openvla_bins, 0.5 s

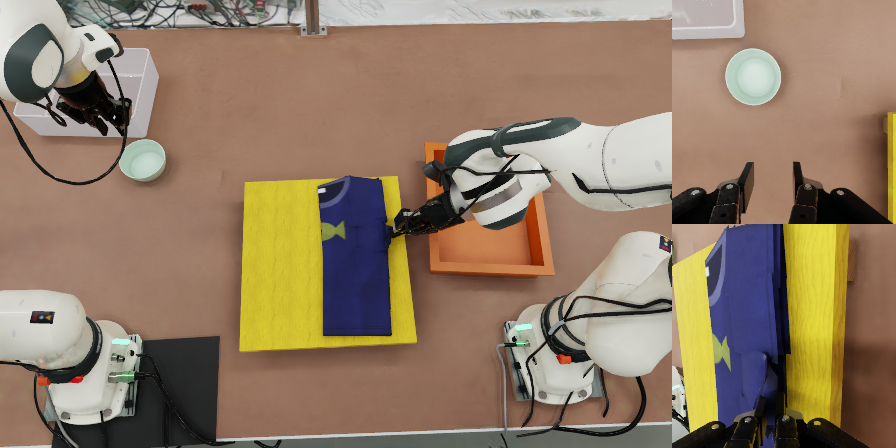R 134 20 1062, -70 34 63, 71 23 67, 12. L -457 -194 932, -2 39 92, 100 5 0, 36. Camera 1099, 1 -39 -92

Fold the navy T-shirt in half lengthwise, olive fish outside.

128 128 128 128 128 128 1 128 128 128 128 128 128 104
